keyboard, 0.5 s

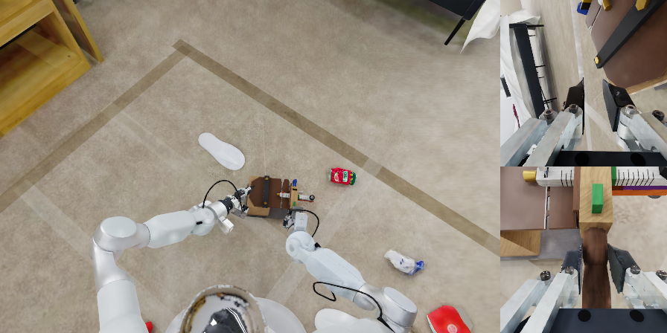R 209 1408 434, 5 78 62, 99 1 -10, 24. L 33 1328 524, 65 43 63, -35 90 -26, 19. Camera 1531, 2 90 43, 100 -2 0

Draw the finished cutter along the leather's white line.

R> a2 s19 x24 L> x1
